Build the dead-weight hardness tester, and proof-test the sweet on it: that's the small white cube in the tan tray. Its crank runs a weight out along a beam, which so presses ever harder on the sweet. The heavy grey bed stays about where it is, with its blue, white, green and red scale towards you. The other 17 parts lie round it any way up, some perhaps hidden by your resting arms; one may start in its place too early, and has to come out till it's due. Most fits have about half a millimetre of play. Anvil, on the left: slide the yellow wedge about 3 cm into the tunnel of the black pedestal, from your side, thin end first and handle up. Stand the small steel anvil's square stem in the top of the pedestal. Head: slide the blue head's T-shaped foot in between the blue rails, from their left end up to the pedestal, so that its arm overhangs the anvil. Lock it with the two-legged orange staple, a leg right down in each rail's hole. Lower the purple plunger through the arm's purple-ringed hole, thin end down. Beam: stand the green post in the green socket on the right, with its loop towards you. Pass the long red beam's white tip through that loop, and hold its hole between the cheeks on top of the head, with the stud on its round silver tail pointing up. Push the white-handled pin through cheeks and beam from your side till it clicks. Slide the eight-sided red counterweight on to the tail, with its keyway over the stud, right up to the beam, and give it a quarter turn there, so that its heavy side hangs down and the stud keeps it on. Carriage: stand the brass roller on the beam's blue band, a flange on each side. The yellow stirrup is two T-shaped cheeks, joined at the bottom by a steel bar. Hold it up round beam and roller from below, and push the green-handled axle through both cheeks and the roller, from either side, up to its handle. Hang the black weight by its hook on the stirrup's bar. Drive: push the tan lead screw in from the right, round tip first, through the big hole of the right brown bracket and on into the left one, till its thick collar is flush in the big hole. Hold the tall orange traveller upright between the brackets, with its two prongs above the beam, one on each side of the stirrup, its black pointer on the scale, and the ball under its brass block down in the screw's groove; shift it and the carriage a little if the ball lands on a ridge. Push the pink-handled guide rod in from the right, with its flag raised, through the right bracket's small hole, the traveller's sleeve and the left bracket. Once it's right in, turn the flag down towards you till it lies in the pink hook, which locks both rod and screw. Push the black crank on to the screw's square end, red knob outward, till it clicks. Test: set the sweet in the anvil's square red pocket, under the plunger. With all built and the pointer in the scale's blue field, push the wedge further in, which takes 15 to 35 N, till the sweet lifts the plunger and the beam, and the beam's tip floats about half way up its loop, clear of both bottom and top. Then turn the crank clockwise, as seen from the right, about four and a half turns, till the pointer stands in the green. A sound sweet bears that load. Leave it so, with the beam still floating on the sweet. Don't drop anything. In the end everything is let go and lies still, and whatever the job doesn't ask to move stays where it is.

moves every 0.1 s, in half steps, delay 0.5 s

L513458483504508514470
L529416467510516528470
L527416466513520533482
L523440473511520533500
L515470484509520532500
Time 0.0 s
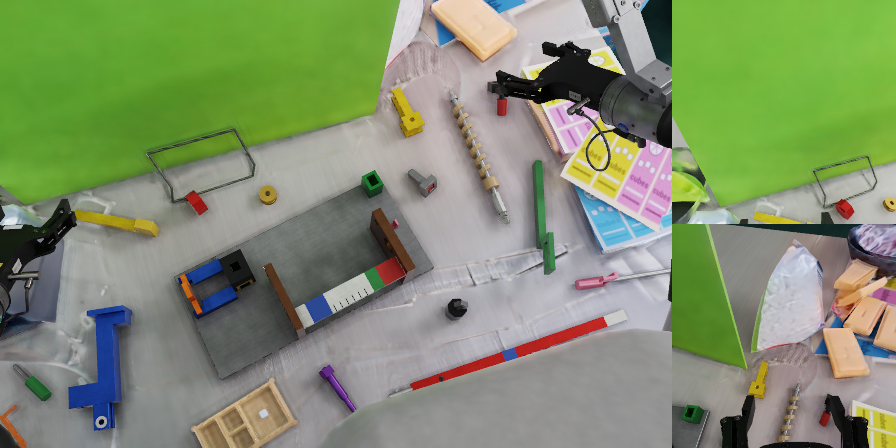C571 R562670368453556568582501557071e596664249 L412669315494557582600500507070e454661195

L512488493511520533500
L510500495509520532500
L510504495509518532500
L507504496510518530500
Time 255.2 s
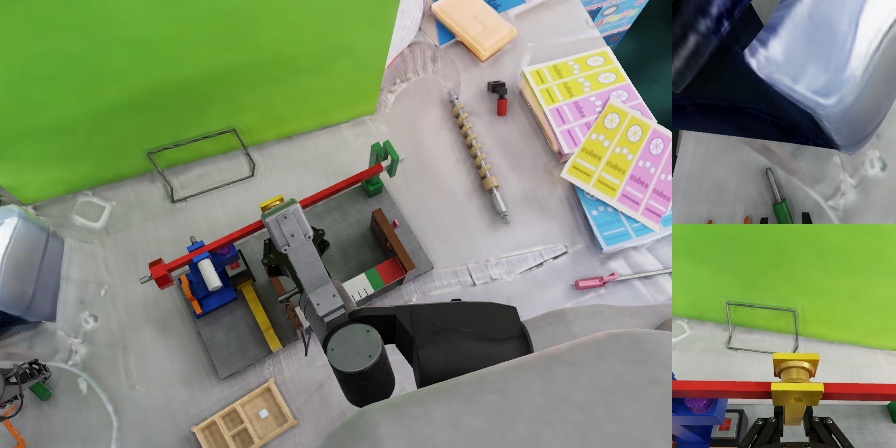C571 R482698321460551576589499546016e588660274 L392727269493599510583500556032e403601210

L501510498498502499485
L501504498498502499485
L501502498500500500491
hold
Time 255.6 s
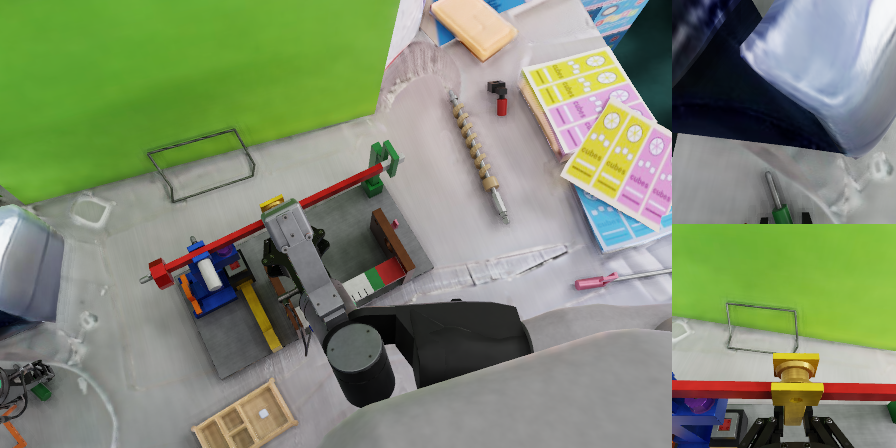C571 R482698321460551576589499546016e588660274 L392730269493599510583500556032e403602211

hold
hold
hold
L501502496500500500482
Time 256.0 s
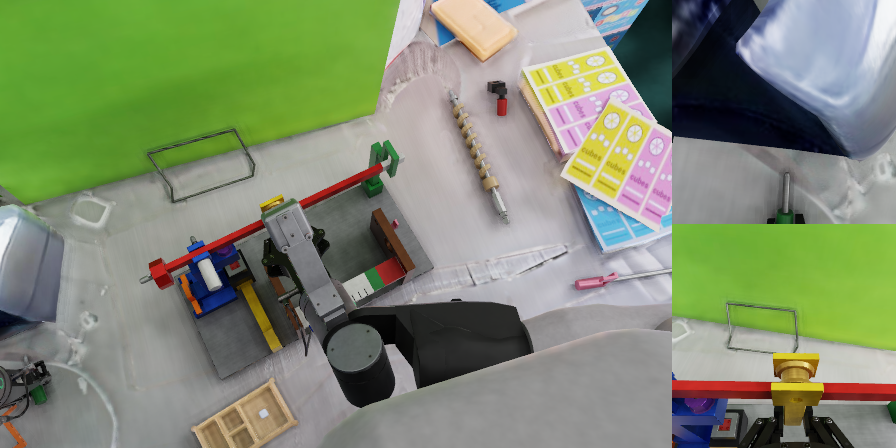C571 R482698321460551576589499546016e588660274 L392731269493599510583500556018e403603212

L501500498500500500482
L501500498500500500485
L500500500500500500485
L500500500500502500485
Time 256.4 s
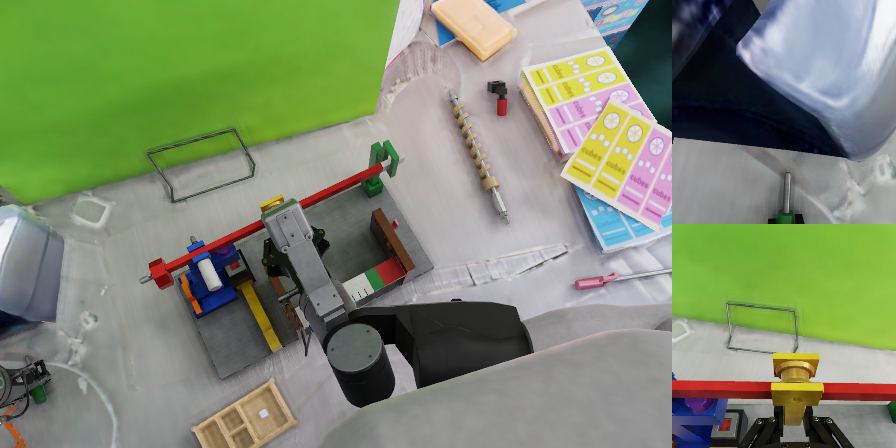C571 R482698321460551576589499546016e588660274 L392731269493599510583500556018e403603212

hold
hold
hold
hold
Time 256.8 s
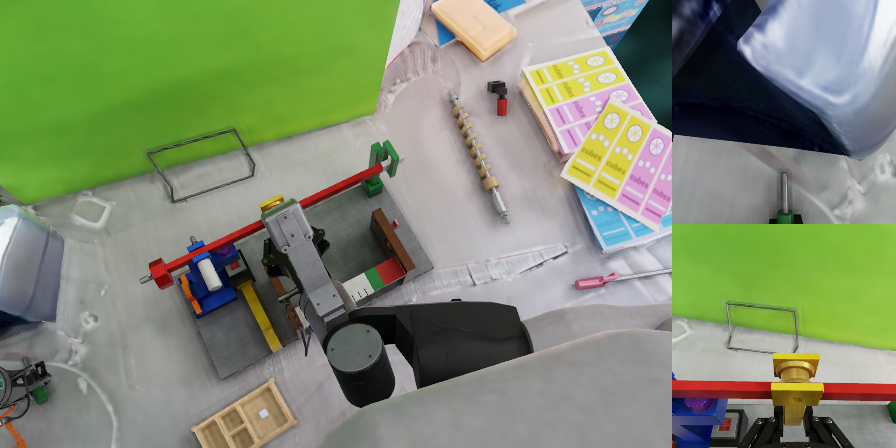C571 R482698321460551576589499546016e588660274 L392731269493599510583500556015e403603212

L498476499
L498452499
L494426507504504507490
L492412512508508515490
L492396512513514520490
L491386510515520525490
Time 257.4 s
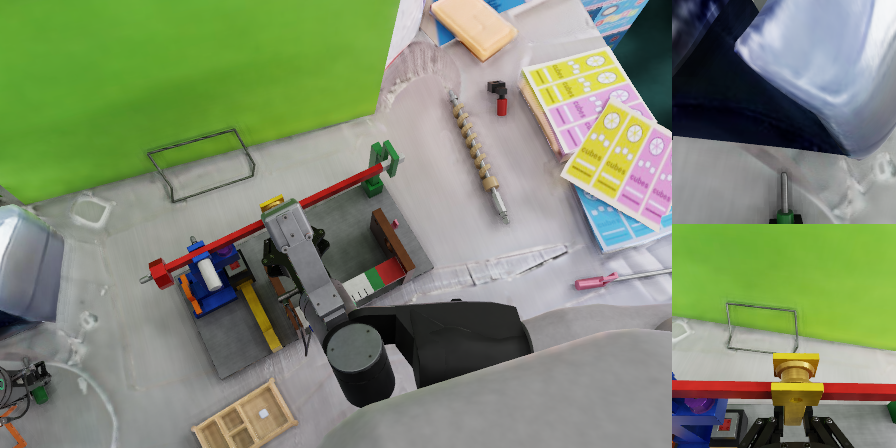C571 R482698321460551576589499546016e588660274 L392730268493599509583500555015e403602210

L491384510515520527490
L493386510514520529490
L495400515516522530490
L502416515517522528490
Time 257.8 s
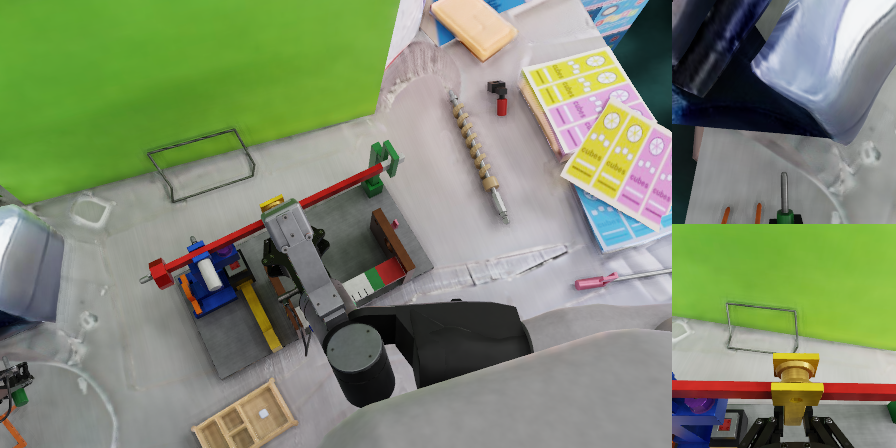C571 R482698321460551576589499546016e588660274 L390713268484598513587508550015e404597199

L508436515515520527490
L511450518514520529490e511484476
L521472521512522529490e504484495
L526490518511522526490
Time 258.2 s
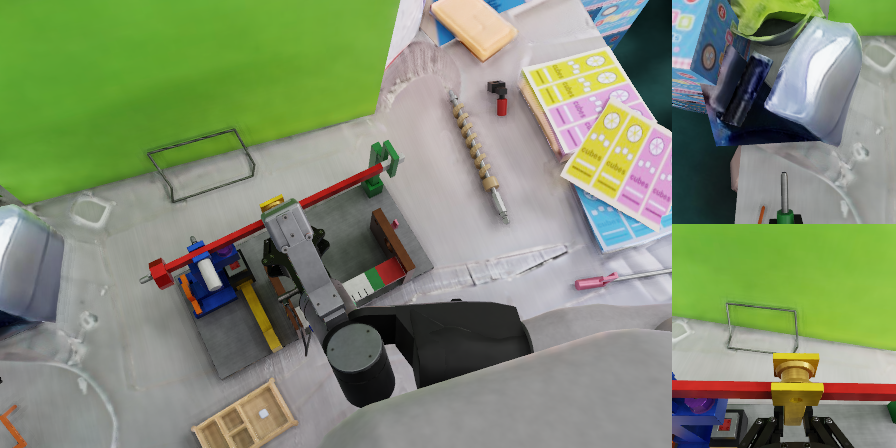C571 R482698321460551576589499546016e588660274 L388691269466590526590523536015e408594183

L532500520512522524490
L532504520512524524490
L534504520512526524490
L530504519512524522490
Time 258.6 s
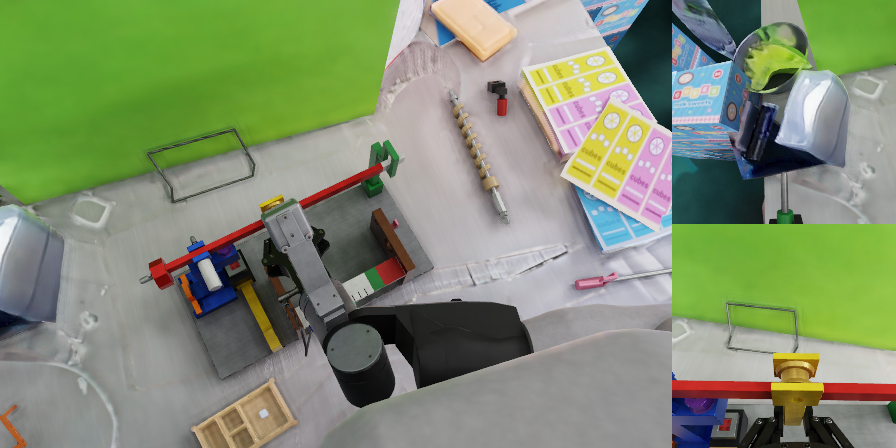C571 R482698321460551576589499546016e588660274 L389680274452577542588541526015e411592177

L532506520511526520490
L528506519511528520490
L525504520513528519490
L523506519513528519490
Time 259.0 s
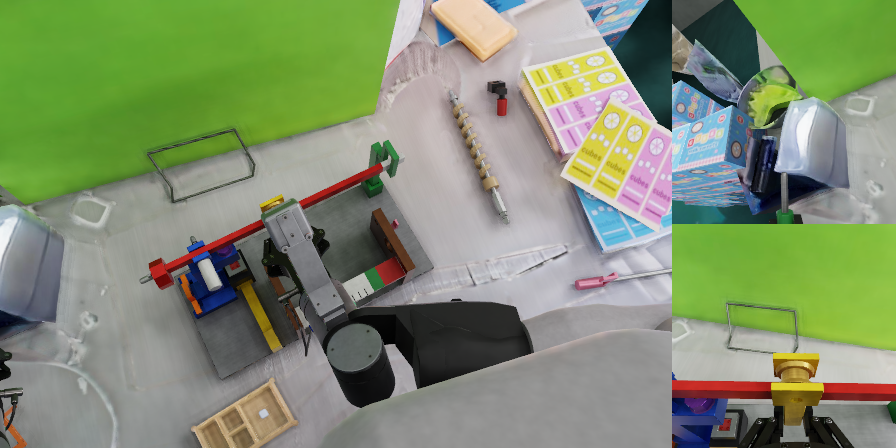C571 R482698321460551576589499546016e588660274 L394678279447561558581556515015e410592179

L523504519513528520490
L523504519513528520490
L525504520513528519490
L525504522513528519490
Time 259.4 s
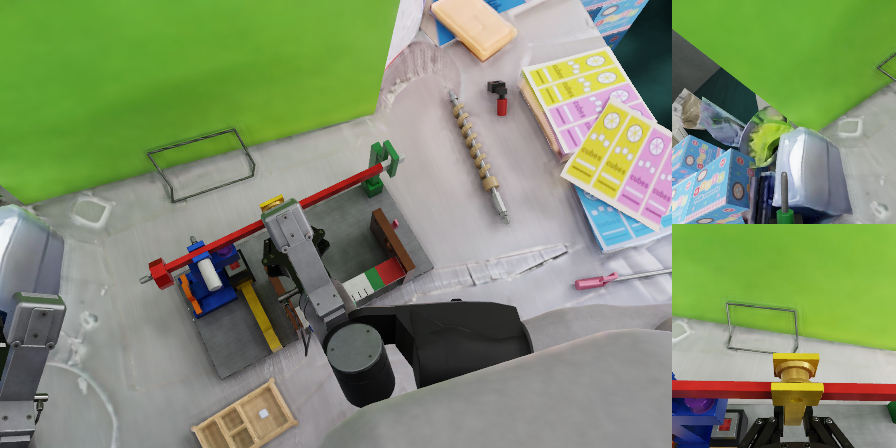C571 R482698321460551576589499546016e588660274 L400678284452546575574567506015e408593183

L527504523511530518490
L528504525511532518490
L530504526510532515490
L532506526510532515490
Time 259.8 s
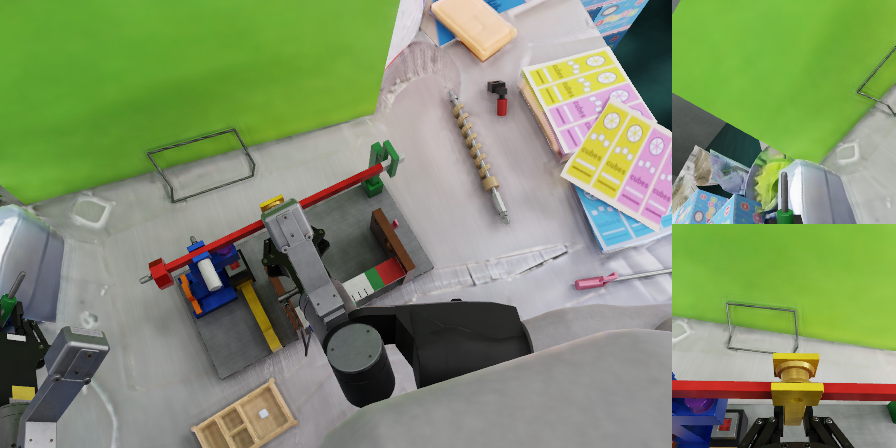C571 R482698321460551576589499546016e588660274 L406677289464531588563577499015e406595187

L533504529508532515490
L535504529506534514490
L536500532508534515490
L536500534508534515490
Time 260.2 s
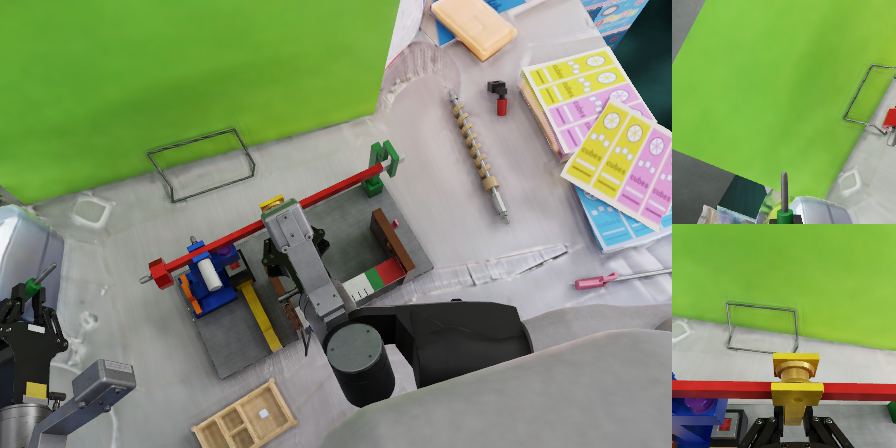C571 R482698321460551576589499546016e588660274 L412677295483519597552585492015e405598193

L538500534509536513490e499522523
L535498536509534513490e499522523
L535502531509532513490
L538500532509536513490
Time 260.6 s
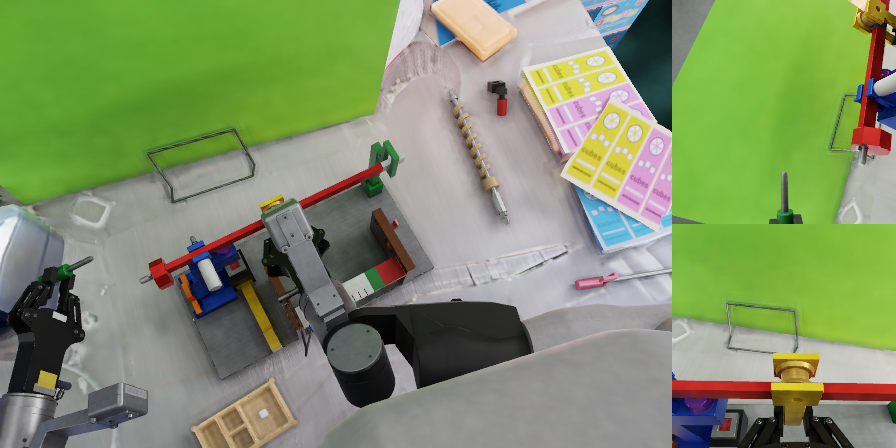C571 R482698321460551576589499546016e588660274 L421678300506513599539591486015e404601198

L537498536508536515490
L534496539508534515490
L537496538506534514490
L537494538504534514490
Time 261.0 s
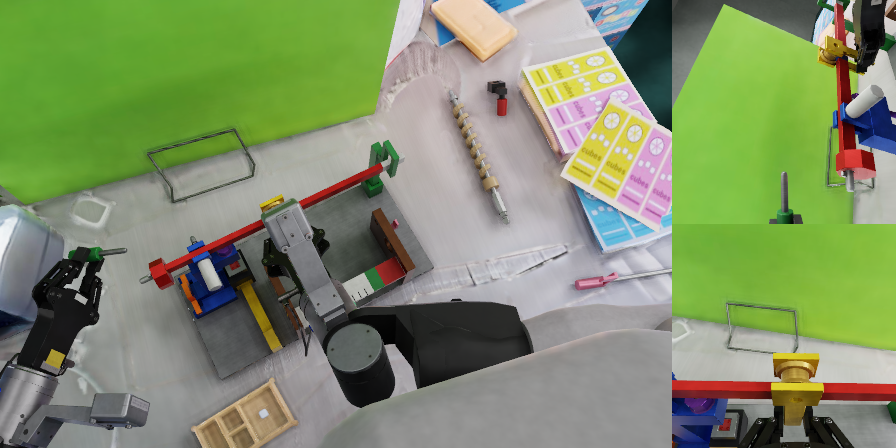C571 R482698321460551576589499546016e588660274 L430679306531510595526595482015e404605204

L537494538500534515490
L537494538499534516490
L537494538497534516490
L537494538494532515490e510504549
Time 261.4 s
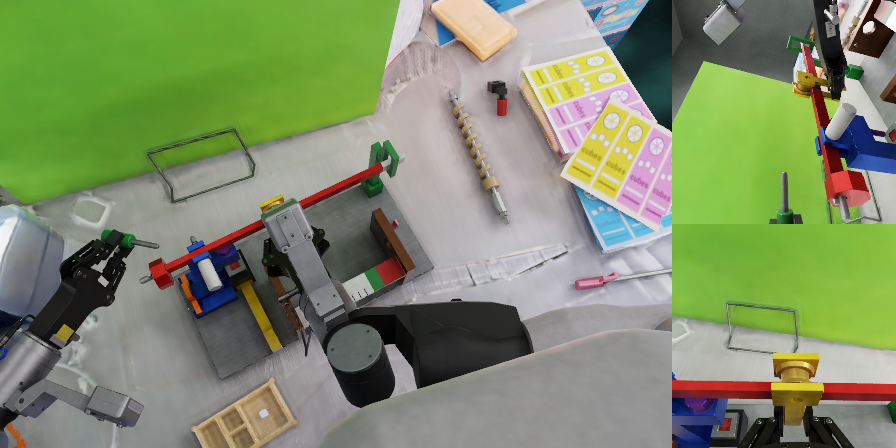C571 R482698321460551576589499546016e588660274 L438680311554511584511598481015e404608212

L537494538493532517490e512504551
L539492539493532517490
L546492543493534517490
L551492544493534517490
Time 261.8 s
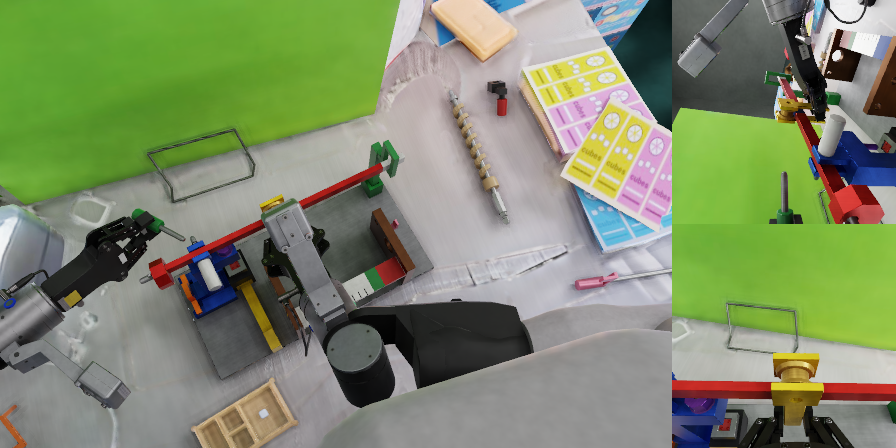C571 R482698321460551576589499546016e588660274 L446680317572520567494597477015e405608222

L557494546494530515490
L560496545494526513490
L557496540495522511490
L532496524498512506490
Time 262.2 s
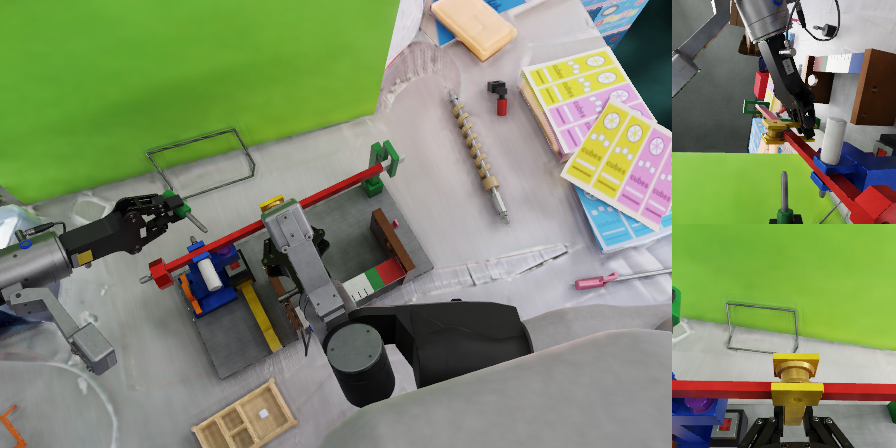C571 R482698321460551576589499546016e588660274 L455681323582534546476593474015e409609235

L525500520499508504490
L526504518496510505490
L534504520498512506490e536492546
L526502518499508504490e534490541
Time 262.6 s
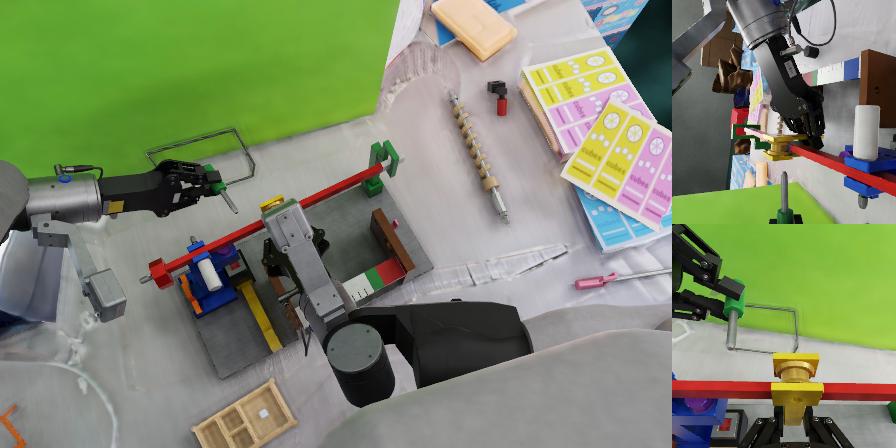C571 R482698321460551576589499546016e588660274 L467681331586544527462589475015e416608249

L519502514499506504490
L510500507
L505504504
L504510501
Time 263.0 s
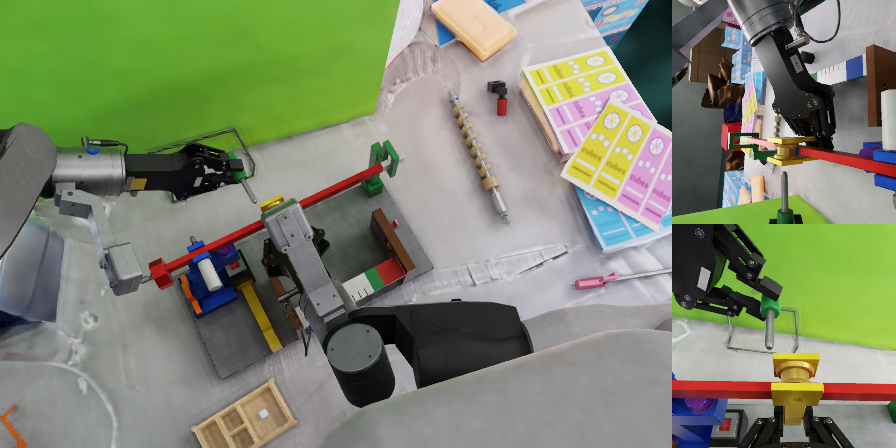C571 R482698321460551576589499546016e588660274 L472682334586547521458588476015e421608256

L504514499500502500490e514500515
L504514499e516500515
L502514501
L503506503
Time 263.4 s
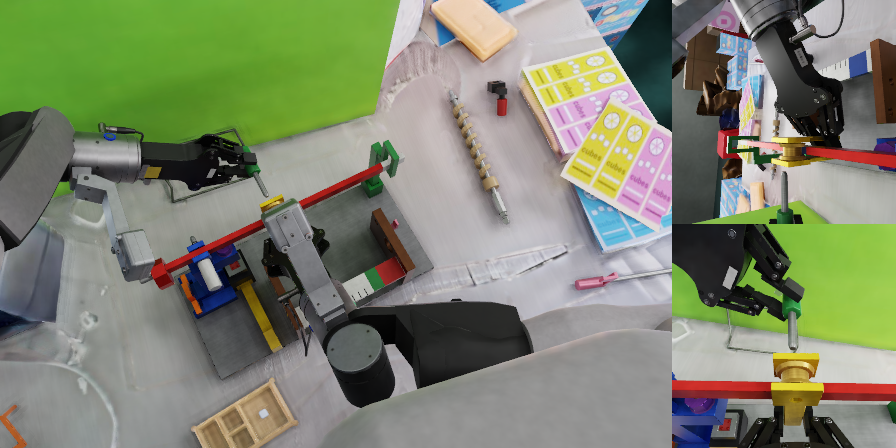C571 R482698321460551576589499546016e588660274 L474682336586548518456587477015e425608261

L504504501
hold
hold
hold
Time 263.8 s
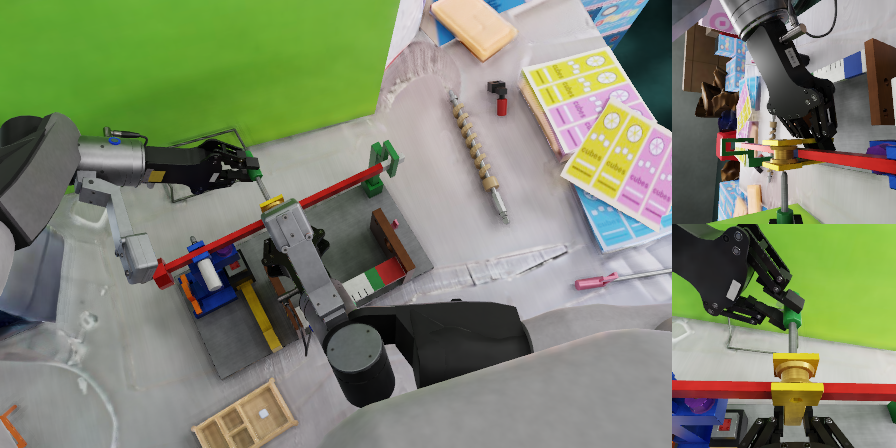C571 R482698321460551576589499546016e588660274 L475685336586548518456587477015e427608262

L503498497498498499490
L502496492
L502492492
L504492495
L504496493
L504496493
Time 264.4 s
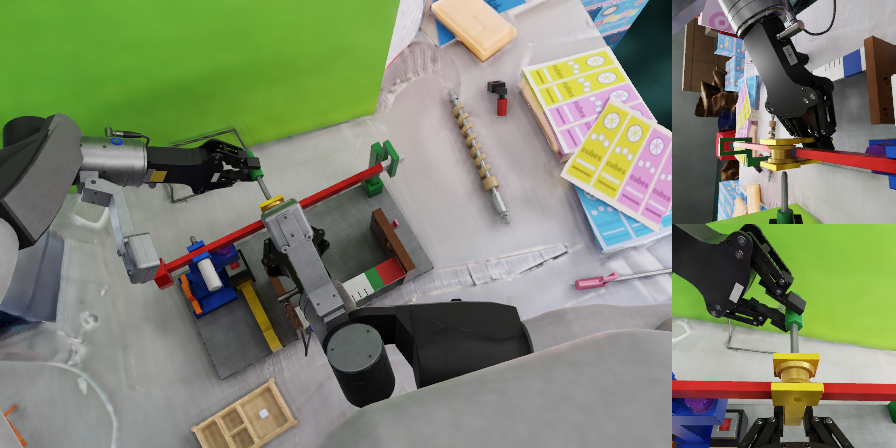C571 R482698321460551576589499546016e588660274 L475686336585549518456586476015e427608262

L504498493
L504498493
L503498497
hold
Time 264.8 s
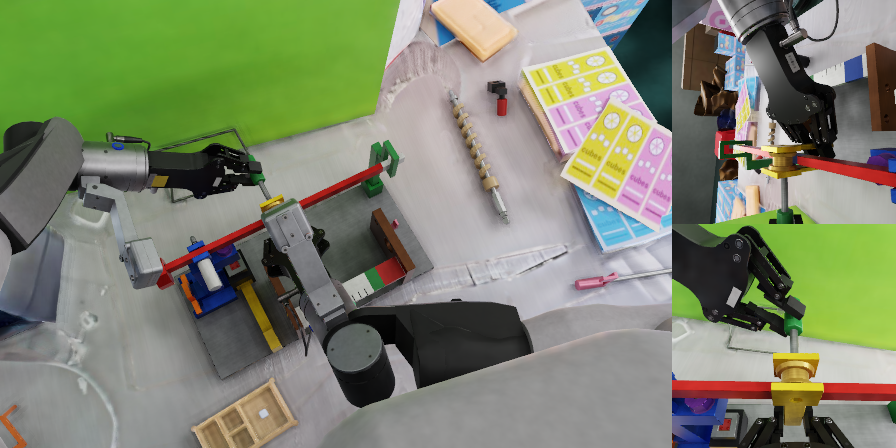C571 R482698321460551576589499546016e588660274 L476685334586548518456587476015e425607261

hold
hold
L504498495
L505498491
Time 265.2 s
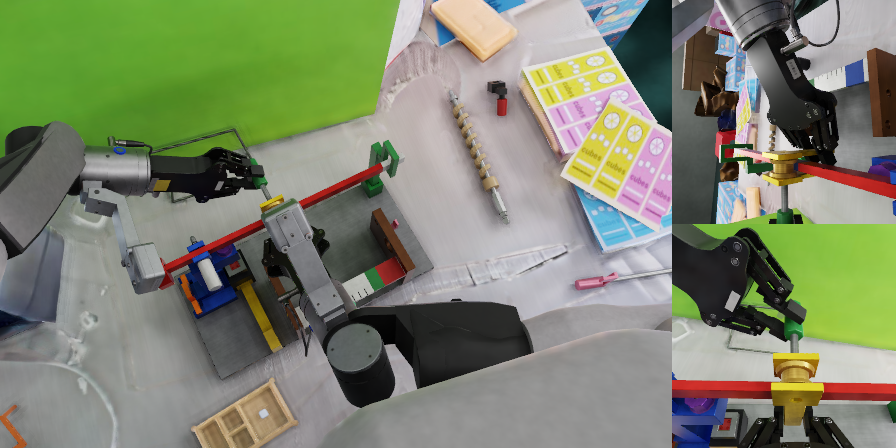C571 R482698321460551576589499546016e588660274 L477685333586548518456587476015e424606260

L506498487
L506500487
L505500489
L505500491
L505500491
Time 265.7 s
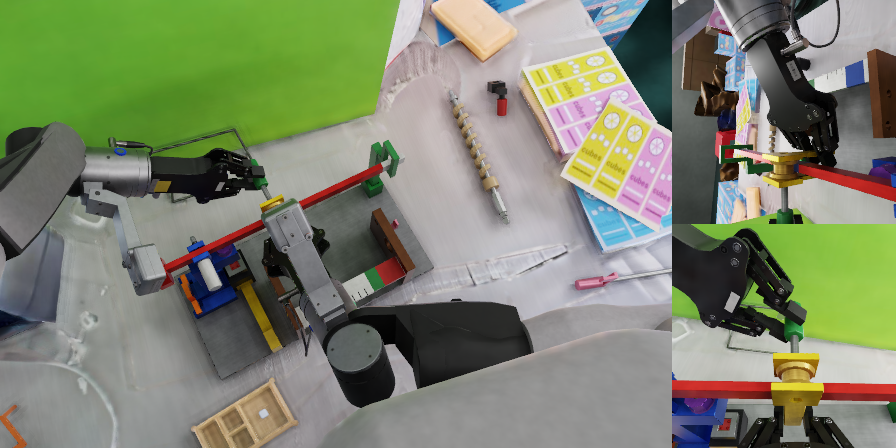C571 R482698321460551577589499546016e588660274 L477685332586549518456587476015e423606259

L505500491
L505500491
L505500491
L504500495
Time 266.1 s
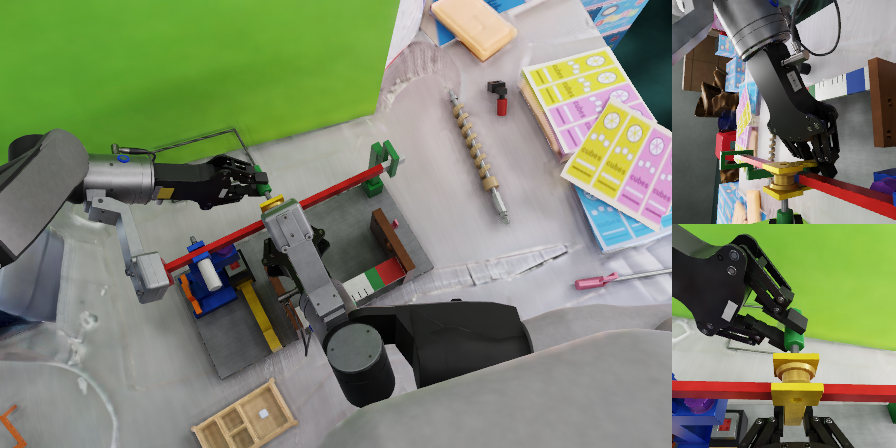C571 R482698321460551577589499546016e588660274 L478685330586548518456587476015e422605258

hold
hold
hold
hold
